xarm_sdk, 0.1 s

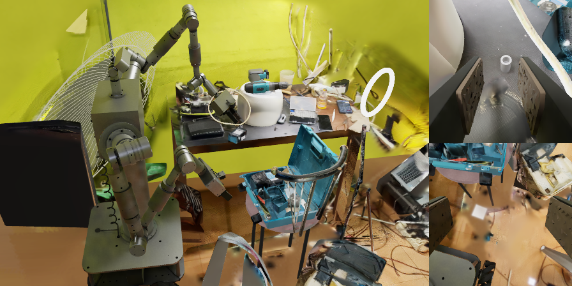R 353 -306 317, 55 16 -82, 27 -96 0, 75. L 526 308 276, 59 -42 -69, -58 -81 -1, 27. Camera 142 -1491 1376, 12 82 -56, 99 -14 0
right.set_servo_cartesian([353.1, -306.4, 316.9, -179.8, -35.1, 15.3])
right.set_gripper_position(813)
left.set_servo_cartesian([526.1, 307.7, 276.1, -179.3, -46.4, -36.2])
left.set_gripper_position(298)

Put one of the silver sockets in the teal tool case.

right.set_servo_cartesian([354.2, -304.6, 318.8, -179.8, -35.3, 15.2])
right.set_gripper_position(799)
left.set_servo_cartesian([524.8, 309.3, 273.9, -179.7, -46.7, -36.1])
left.set_gripper_position(303)
